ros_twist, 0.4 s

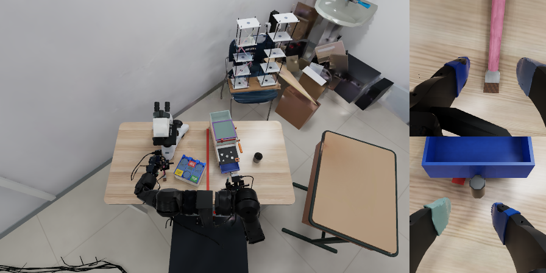R 226 -147 63, 80 16 -58, 19 -98 -1, 39. L 295 297 55, 14 2 -99, 15 -99 0, 44. Camera -167 -11 1354, 47 2 -88, 1 -100 -2

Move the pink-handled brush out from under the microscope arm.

right_twist: {linear: {x: 0.000, y: 0.001, z: 0.000}, angular: {x: 0.00, y: 0.00, z: 0.00}}
right_gripper: {position: 0.040}
left_twist: {linear: {x: 0.000, y: 0.000, z: 0.000}, angular: {x: 0.00, y: 0.00, z: 0.00}}
left_gripper: {position: 0.044}
